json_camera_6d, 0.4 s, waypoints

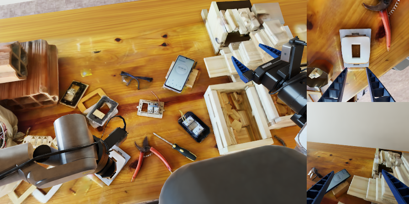R 291 -149 620, -44 -69 58, 89 -42 19, 101. L -163 210 668, 0 39 92, 80 55 -24, 39. Camera 783, 0 -38 -92
{"right": {"position": [0.291, -0.149, 0.620], "rotation": [-0.109, -0.596, -0.796, 0.889, -0.416, 0.189], "gripper": 0.101}, "left": {"position": [-0.163, 0.210, 0.668], "rotation": [0.603, -0.734, 0.313, 0.798, 0.554, -0.237], "gripper": 0.039}}

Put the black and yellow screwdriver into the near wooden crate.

{"right": {"position": [0.291, -0.149, 0.620], "rotation": [-0.109, -0.596, -0.796, 0.889, -0.416, 0.189], "gripper": 0.101}, "left": {"position": [-0.197, 0.191, 0.644], "rotation": [0.597, -0.741, 0.306, 0.802, 0.552, -0.228], "gripper": 0.040}}
